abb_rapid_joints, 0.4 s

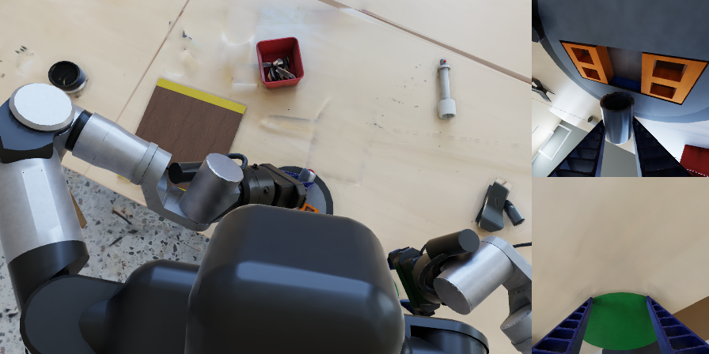R joints 20 -71 8 -144 -61 79 14, 112 -273 14, -6 11 -99, -87 -49 0, 70. L joints -79 51 -97 -131 -160 -45 -17, 292 -53 69, 28 -57 -77, 44 79 -42, 33. Camera 92 -1 983, 21 3 -98, 14 -99 0
T_ROB_R: MoveAbsJ [19.6,-70.8,7.6,-143.6,-61.3,78.8,13.9], vmax, fine, tool0;
T_ROB_R: g_MoveTo 69.7;
T_ROB_L: MoveAbsJ [-79.2,51.0,-96.6,-131.1,-159.8,-45.3,-17.2], vmax, fine, tool0;
T_ROB_L: g_MoveTo 32.7;

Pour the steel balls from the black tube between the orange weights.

T_ROB_R: g_MoveTo 69.6;
T_ROB_L: MoveAbsJ [-74.6,51.6,-95.7,-133.3,-167.5,-47.8,-17.8], vmax, fine, tool0;
T_ROB_L: g_MoveTo 0.0;
